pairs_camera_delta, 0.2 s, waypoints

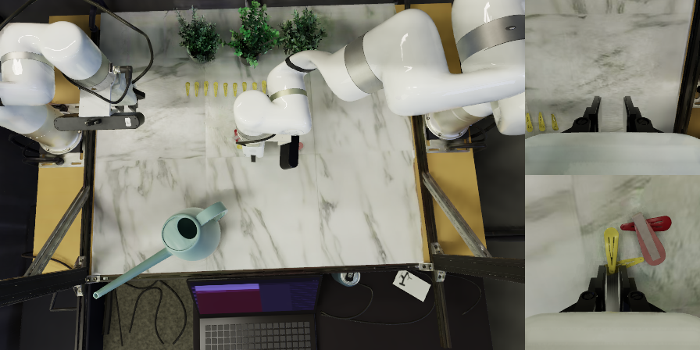R -21 -80 980, 0 18 98, 4 -98 18, 12. L -338 -174 885, 0 17 99, -100 3 -1, 23. Camera 967, 0 -17 -98

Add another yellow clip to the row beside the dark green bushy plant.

R: position x=+0 y=+0 z=+0 rotation rx=+0.0 ry=+0.0 rz=-0.1 grip=-3 | L: rotation rx=-0.1 ry=+0.0 rz=-0.1 grip=+1
